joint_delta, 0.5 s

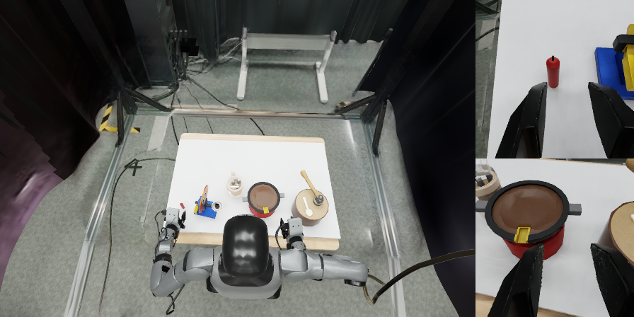R joints 7 -83 63 -45 46 -24 -50, 199 -165 187, 89 17 -43, 18 -98 -1, 37. L joints 18 46 -1 6 -38 1 -15, 254 288 86, 85 -14 -50, -16 -99 1, 33. Camera -124 22 1224, 50 1 -87, 2 -100 0

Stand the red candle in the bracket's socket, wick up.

R500500500500500500500501 L450495491565510498487499
